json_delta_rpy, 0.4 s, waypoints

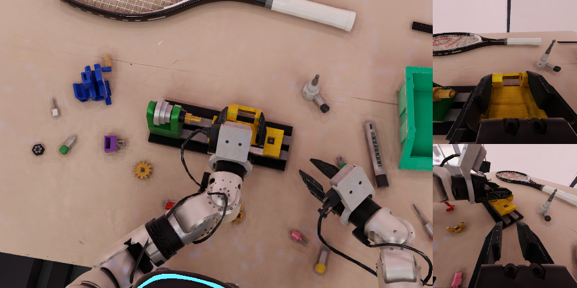R 317 -126 68, 53 79 -30, 83 -55 2, 24. L 386 1 66, 97 -1 -23, 0 -100 2, 56. Camera 81 -19 936, 27 6 -96, 22 -98 0

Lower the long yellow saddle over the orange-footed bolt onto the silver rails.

{"right": {"position": {"x": 0.0, "y": -0.2, "z": 0.0}, "rotation": {"roll": -0.1, "pitch": 0.0, "yaw": 0.0}}, "left": {"position": {"x": 0.0, "y": 0.0, "z": -2.0}, "rotation": {"roll": 0.2, "pitch": 0.3, "yaw": 0.1}, "grip": 0.18}}
